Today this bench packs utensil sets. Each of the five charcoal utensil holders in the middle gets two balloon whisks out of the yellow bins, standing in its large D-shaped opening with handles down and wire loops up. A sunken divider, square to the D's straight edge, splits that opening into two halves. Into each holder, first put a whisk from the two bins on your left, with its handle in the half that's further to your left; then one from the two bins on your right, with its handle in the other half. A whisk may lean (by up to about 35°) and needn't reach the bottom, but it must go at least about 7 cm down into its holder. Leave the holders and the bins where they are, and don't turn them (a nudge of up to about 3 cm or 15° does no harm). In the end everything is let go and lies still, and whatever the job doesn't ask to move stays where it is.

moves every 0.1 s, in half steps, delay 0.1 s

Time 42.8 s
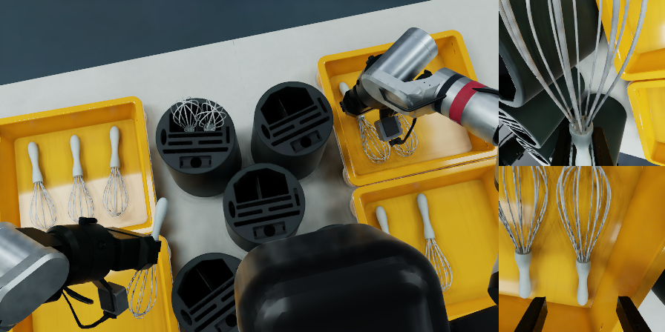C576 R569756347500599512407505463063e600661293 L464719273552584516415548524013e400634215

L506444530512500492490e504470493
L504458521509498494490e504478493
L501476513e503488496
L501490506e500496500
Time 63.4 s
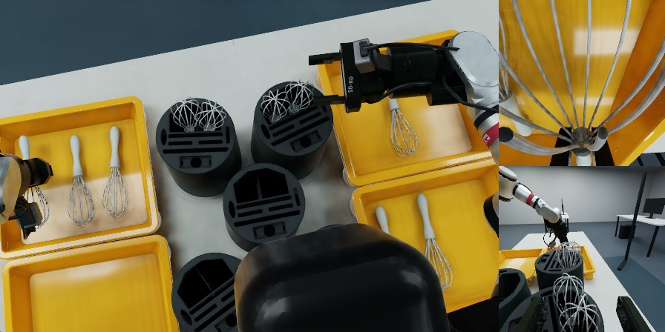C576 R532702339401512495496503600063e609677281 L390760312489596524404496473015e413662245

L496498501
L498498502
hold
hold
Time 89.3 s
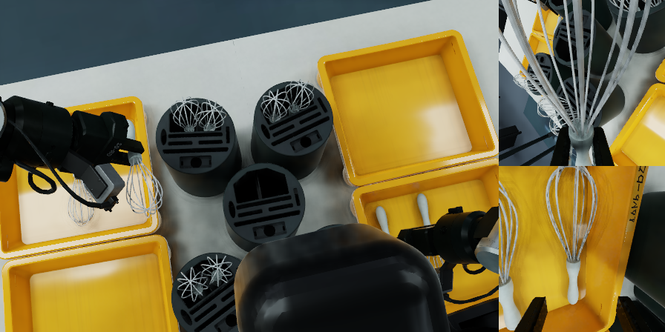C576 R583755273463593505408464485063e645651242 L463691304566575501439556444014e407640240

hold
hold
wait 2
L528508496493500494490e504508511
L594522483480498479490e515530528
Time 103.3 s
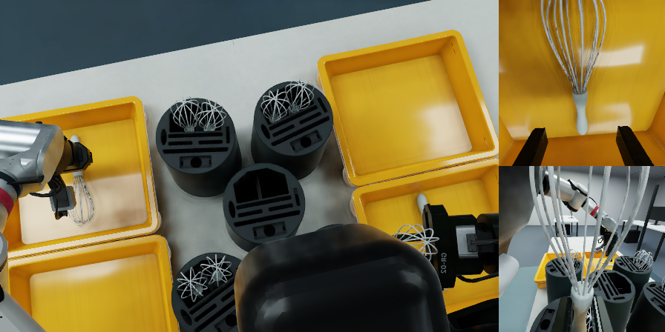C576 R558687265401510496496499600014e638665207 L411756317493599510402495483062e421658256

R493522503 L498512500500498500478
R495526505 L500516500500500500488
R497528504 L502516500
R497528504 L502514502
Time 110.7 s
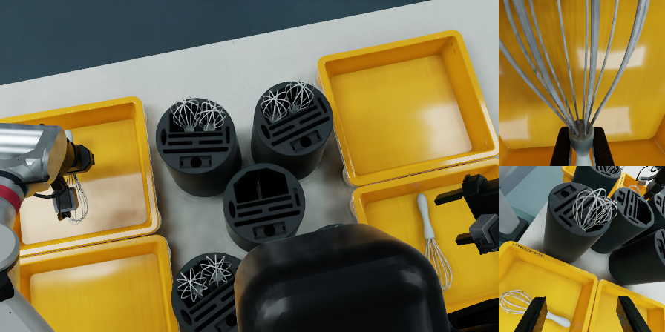C576 R587707277433573488453470583063e645652223 L411760316494599509402495483014e422661257

L497496504
L497496504
L498496502
L498496502
R502506500500500498500e500498502 L499496504
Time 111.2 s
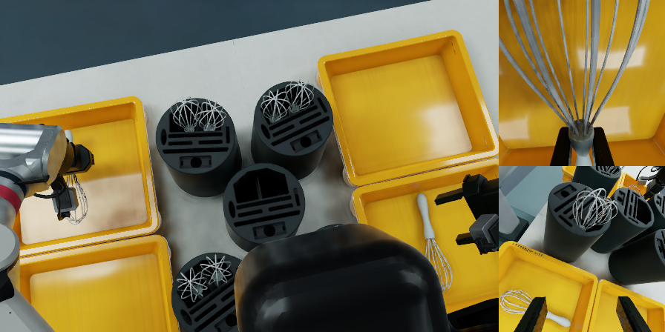C576 R587707277433573488453470583063e645652223 L411760316493599509402495483014e422661257

R506522501504496493500e501500504 L497496504
R510544502507492487500e500502508 L497496504
R512562502510488482500e499504512 L498496502
R518574500513482476500e501504515 L498496502
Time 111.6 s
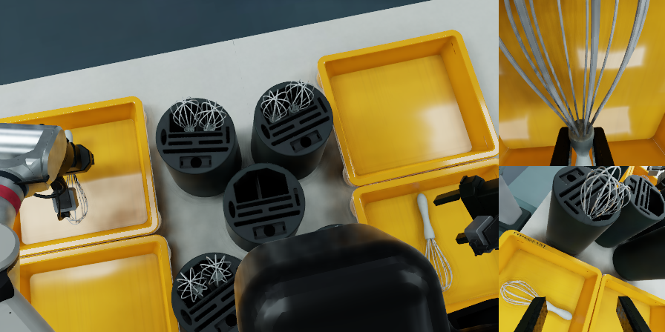C576 R590715278441580489447471580063e646652224 L411760316493599509402495483014e422661257

R523582499518476475500e501504516 L497496504
R525586499520470474500e501504516 L497496504
R527586498522466472500e500506518 L497496504
R527582499524462472500e500504518 L498496502
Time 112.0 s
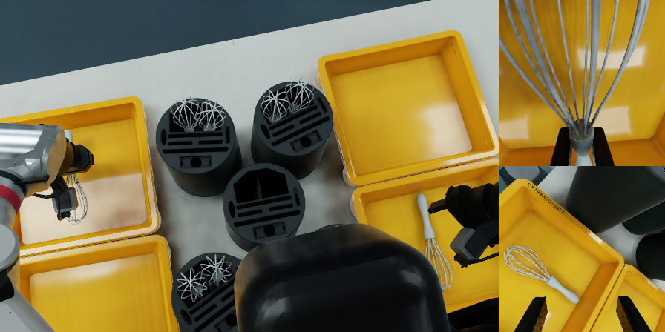C576 R597733279461592492426474562063e646653228 L411760316493599509402495482014e422661257

R525576497524456474500e500504520 L498496502
R521566498523452476500e500502520 L500496502
R516558499523452480500e500502518 L497496504
R509548498522454484500e499502516 L497496504
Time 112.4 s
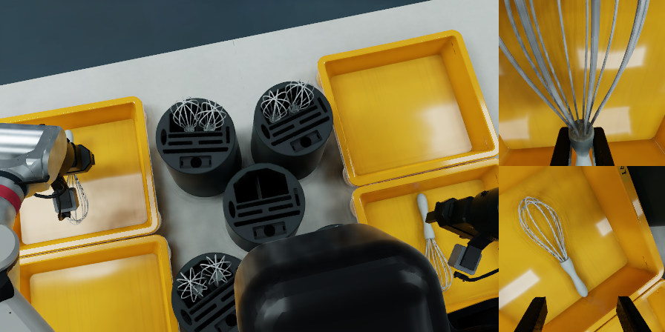C576 R602747279478598499408480533063e646653231 L411760316493599509402495483014e422661257

R505540497519456486500e499500514 L497496504
R499532496517458489500e499500512 L497496504
R497524495514464493500e500500510 L498496502
R495516495509474496500e501500506
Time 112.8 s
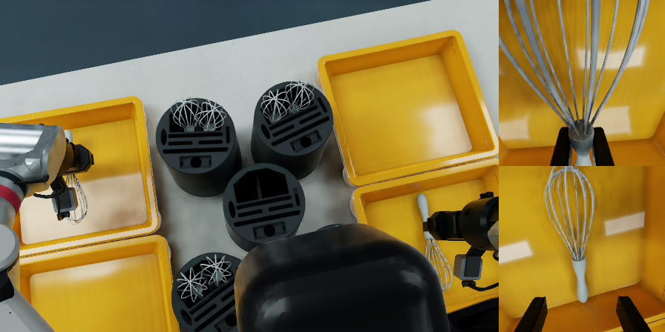C576 R604755279488599508401488501063e646653234 L411760316493599509402495483014e422661257

R495508497505486497500e499502504 L500496502
R494502499e500502502 L497496504
R494500499 L495496503
R495500497 L495496503
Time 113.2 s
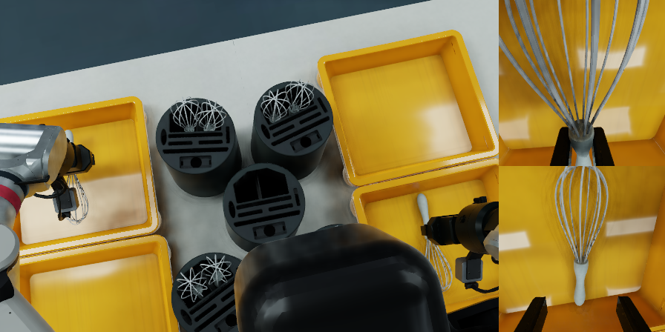C576 R604756279489599510401490492063e646654235 L411760316493599509402495483014e422661257

R495500497 L497496504
L498496502
L500496502
L499496504
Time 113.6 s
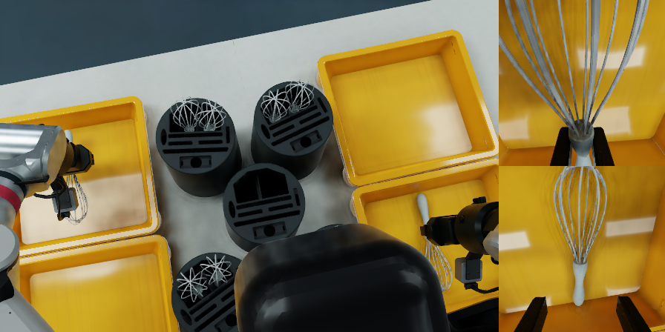C576 R604756279489599510401490491063e645654235 L411760316493599509402495483014e422661257

L495496503
L497496504
L498496502
L498496502
L499496504
L497496504
L497496504
L498496502
L498496502
L497496504
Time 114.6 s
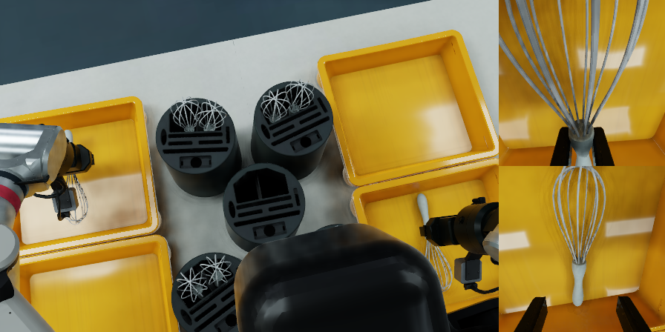C576 R603756279489599510401490491063e645654235 L411760316493599509402495483014e422661257

L497496504
L497496504
L498496502
hold
L514492501502494492490e493494496
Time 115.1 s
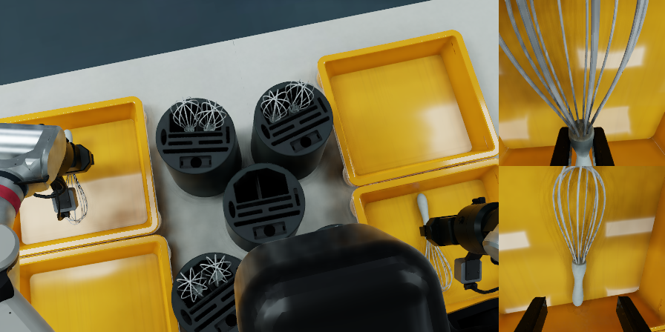C576 R603756279489599510401490491063e645654235 L411760316493599509402495483014e422660256

L553472499501476474490e482484488
L602438499498458453490e468470477
L641394499495450436490e460460467
L660348497491450425490e454452458
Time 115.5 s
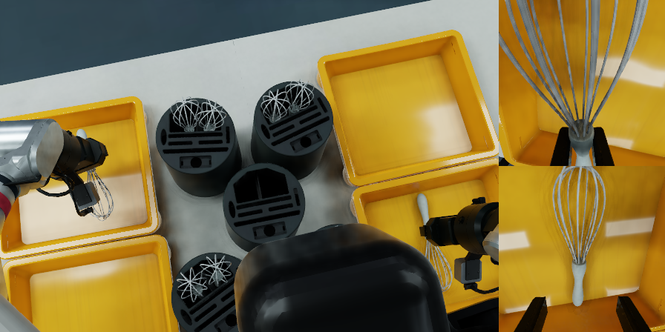C576 R603756279489599510401490491063e645654235 L432748316523597509414525456014e417655252

L659308484486458423490e455448452
L639292470482472431490e459448451
L611302456481486443490e469452455
L580340451484494460490e478462461
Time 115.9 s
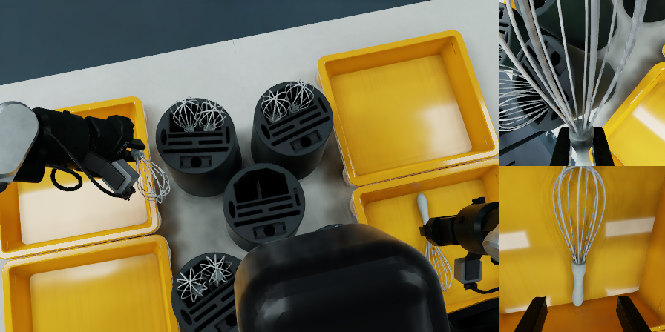C576 R603756279489599510401490491063e645654235 L460712311563577508445552435014e410646244

L544402464490498478490e487476475
L513462484495500493490e494490489
L499494496
hold
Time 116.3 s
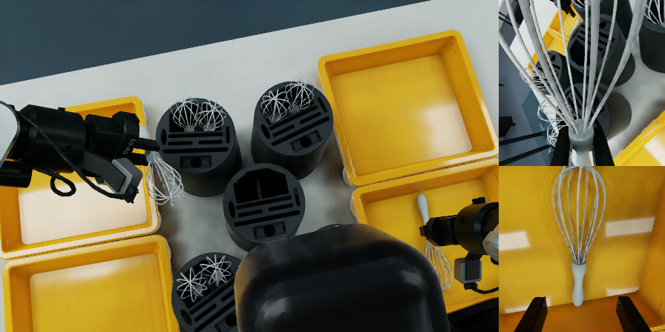C576 R603756279489599510401490491063e645654235 L468695305574567504454555430014e407642240

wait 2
L519502496494496491490e500510500
L576508481472488469490e505540507
L633510461446478446490e510578510
L653496451427472431490e515604499
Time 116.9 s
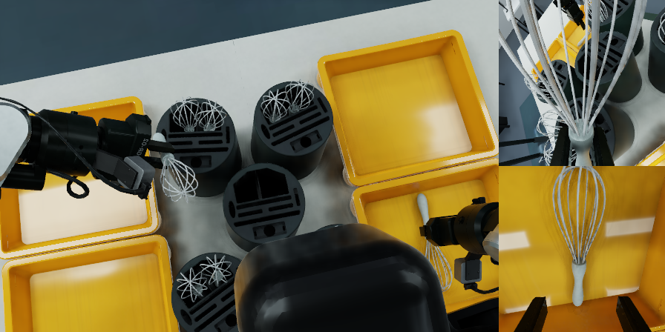C576 R603756279489599510401490491063e645654235 L479695303583555501468550419014e408648240

L632480454417470429490e517610485
L596470469425474439490e517594477
L552478484451484461490e512562480
L517490495483494484490e506526491
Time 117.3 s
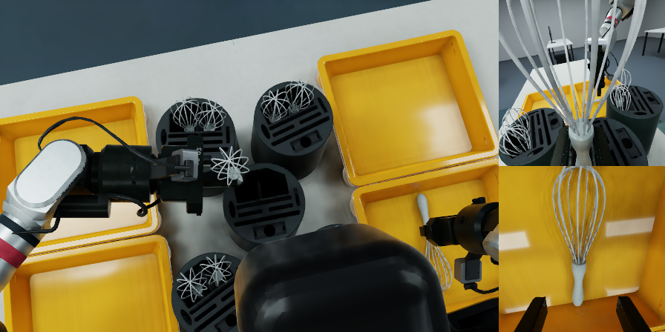C576 R603756279489599510401490491063e645654235 L503691295599513501500506400014e411667239

hold
hold
hold
hold
R500506500500500500478 L502510502
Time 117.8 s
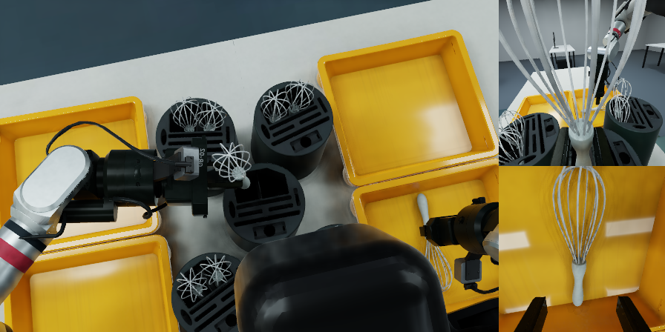C576 R603756279489599510401490491063e645654235 L505690295600508502502502400014e411670238

R500514500500500500478 L501522504
R502518500500500500488 L502530502
R502518500 L502530500
R502516502 L502530498
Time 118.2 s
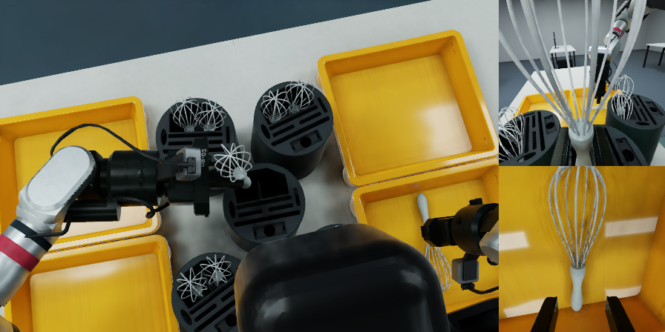C576 R603759279488599510401489491042e645657234 L505695296600508502502502400014e413672238

R502516502 L502530498
R502518502 L502530498
R502518500 L502528500
R504518501 L502530500
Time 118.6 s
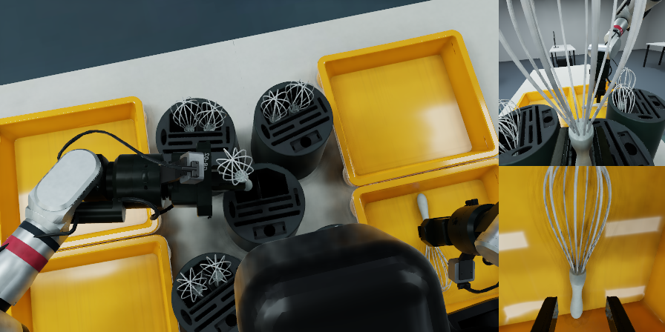C576 R602762279488599510401489491042e644660234 L506700296600508502502502400014e415675238

R504518501 L502530498
R502516500 L502530498
R500516502 L504528501
R502518502 L504528501
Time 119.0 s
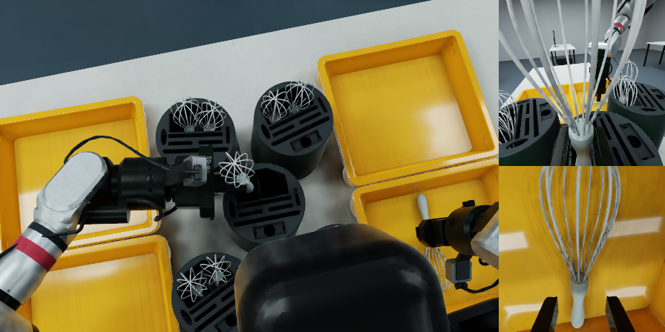C576 R602766279488599510401489491042e643663233 L506706296600508502502502400014e417678239

R502518500 L502530498
R502518500500500500495 L500526498498500500514
R502516502500500500495 L502522498498500500506
R504514503500502500487 L502518498
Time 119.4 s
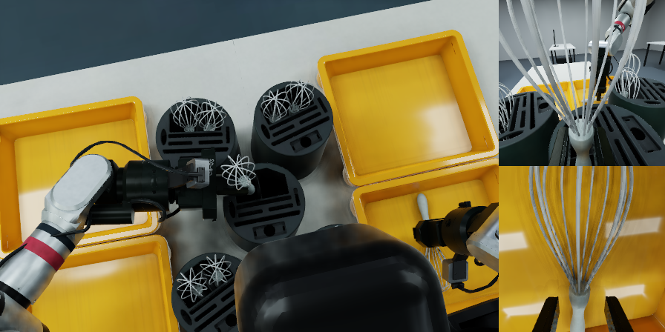C576 R602769279488599510401489491038e642666233 L507711296600508503502502400019e419681239

R502512500500502500489 L500516498
R502508500500500500488 L500510500
R502506500500500500493 L500506500
R504504501500500498476 L500504498500500500540
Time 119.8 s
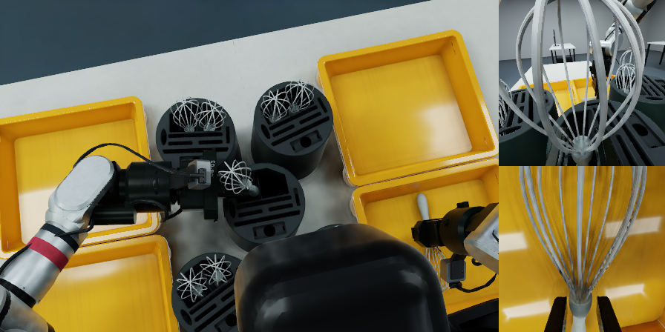C576 R602771279488599510401489491023e642667233 L507713296600508503503502400020e420682239

R502502500500500498479 L500502498500500502540
R502500500500500500487 L500502498500500502529
R502500500500500500487 L498502500500502500510
R502500500500500500487
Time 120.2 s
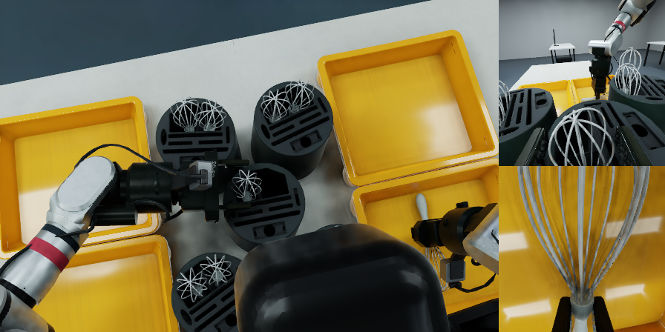C576 R602771279488599510401489491014e642668233 L507713296600508502502501400062e420682239

hold
hold
hold
R504490501 L498488500
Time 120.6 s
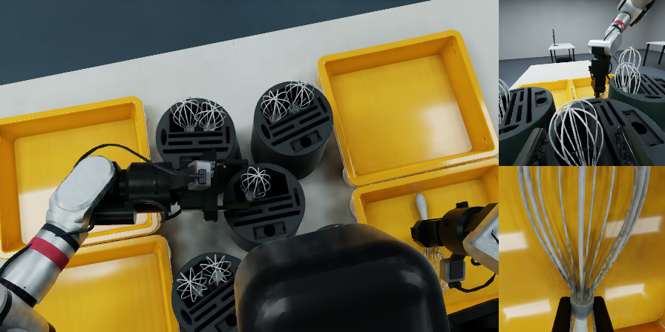C576 R602771279488599510401489491014e642667233 L507714296600508502502501400062e420682239

R504478501 L494476501
R500470502 L489472502
R500470500 L489472502
R502470500 L489472502
